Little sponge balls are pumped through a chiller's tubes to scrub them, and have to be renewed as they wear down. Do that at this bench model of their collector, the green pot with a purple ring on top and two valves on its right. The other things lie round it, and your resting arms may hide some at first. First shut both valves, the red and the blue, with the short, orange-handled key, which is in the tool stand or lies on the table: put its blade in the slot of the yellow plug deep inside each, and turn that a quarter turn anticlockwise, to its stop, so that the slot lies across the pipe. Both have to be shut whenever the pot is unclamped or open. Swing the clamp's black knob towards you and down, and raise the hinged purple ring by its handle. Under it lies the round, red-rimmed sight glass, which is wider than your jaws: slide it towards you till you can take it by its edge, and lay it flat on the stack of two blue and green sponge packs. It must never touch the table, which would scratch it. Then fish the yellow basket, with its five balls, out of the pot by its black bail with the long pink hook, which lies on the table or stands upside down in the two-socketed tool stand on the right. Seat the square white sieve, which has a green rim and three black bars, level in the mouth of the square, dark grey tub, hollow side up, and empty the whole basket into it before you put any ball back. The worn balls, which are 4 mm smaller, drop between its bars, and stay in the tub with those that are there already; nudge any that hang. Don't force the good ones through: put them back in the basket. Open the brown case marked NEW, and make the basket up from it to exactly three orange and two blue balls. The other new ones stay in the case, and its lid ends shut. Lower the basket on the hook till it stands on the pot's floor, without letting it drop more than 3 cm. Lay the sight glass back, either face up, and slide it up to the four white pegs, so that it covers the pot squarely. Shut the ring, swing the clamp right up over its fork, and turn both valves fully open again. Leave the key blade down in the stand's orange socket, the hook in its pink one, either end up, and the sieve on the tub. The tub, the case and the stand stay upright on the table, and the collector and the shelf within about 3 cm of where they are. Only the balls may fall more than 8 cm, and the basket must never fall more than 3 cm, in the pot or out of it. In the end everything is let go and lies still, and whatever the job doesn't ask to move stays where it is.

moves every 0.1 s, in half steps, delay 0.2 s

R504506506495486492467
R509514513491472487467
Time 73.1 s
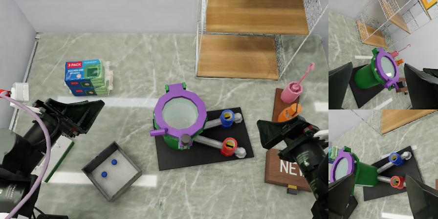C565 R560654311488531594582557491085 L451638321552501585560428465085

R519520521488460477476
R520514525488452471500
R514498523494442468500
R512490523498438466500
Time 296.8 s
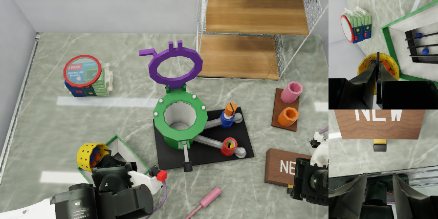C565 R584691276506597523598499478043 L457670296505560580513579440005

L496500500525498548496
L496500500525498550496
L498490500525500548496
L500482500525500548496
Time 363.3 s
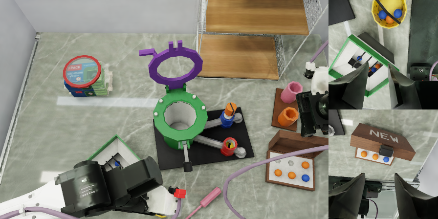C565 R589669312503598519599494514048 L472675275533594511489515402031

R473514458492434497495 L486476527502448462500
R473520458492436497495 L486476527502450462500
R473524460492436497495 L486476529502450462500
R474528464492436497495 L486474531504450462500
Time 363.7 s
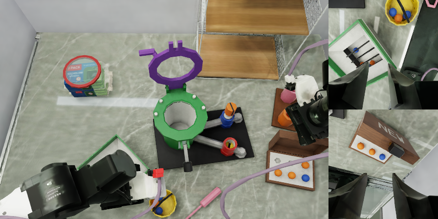C565 R586673308501599514589492544041 L465673278542588521520514403031

R476532468494436496495 L488472531504450462500
R478538467494436496500 L488472531504450462500
R480538467494436496500 L486470533504448462500
R480538469494436496500 L486472535504450464500
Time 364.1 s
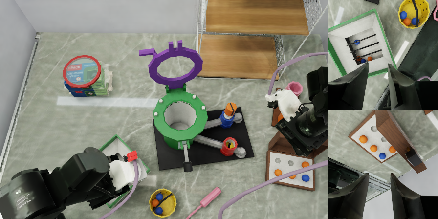C565 R582677304500600509576494565035 L460670280547583531542510410031

R480538469494436496500 L484472535504450466500
R480540473496436494500 L496478530504466474500
R480540477498436494500 L508482524505480480500
R483548479500440494500 L517486519507492486500
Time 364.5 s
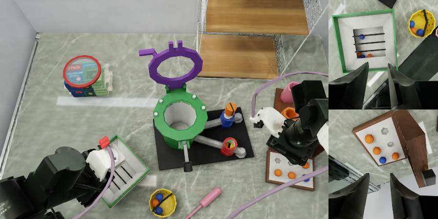C565 R579684300499600505555496584034 L455668283548577542564502423031

R485550481498448496500 L521486517507496488500
R489544483498458498500 L523488519507498489500
R493538486498472498500 L521486519507498489500
R497532486498482500500 L519486517507500491500
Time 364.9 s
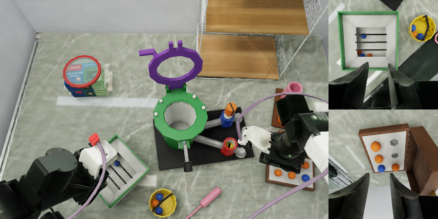C565 R575692297500600502531498595034 L453667283549575545568500427031

R499530484498488500500 L515490515508500493500
R499526482496490500500 L511494509506500496500
R501524482496492500500 L506496506
R499522480494492500500
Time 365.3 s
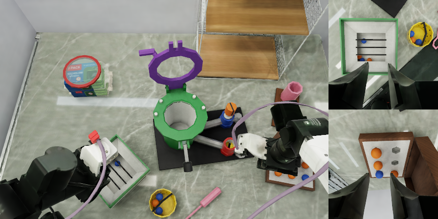C565 R575696297501600502524498597034 L455666285551572547569499427031

R501522480494494500500
R501524478492494501500
R499520478492494501500
R499516480492494501500
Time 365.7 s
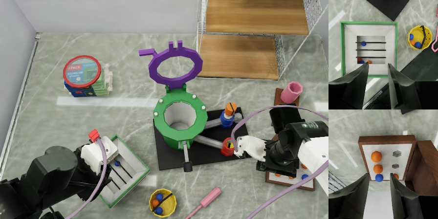C565 R575699296501600502523498597034 L456665285552571548569499427031

R499512480492494501500
R499510480492494501500
R499510478492494501500
R501510478492494501500
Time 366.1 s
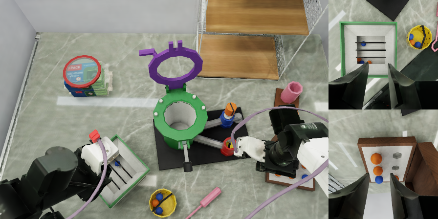C565 R575700297501600503523497597034 L456665285552571548569499427031

R499508480492496501500
R499504486494496500500
R499500490
R499500492
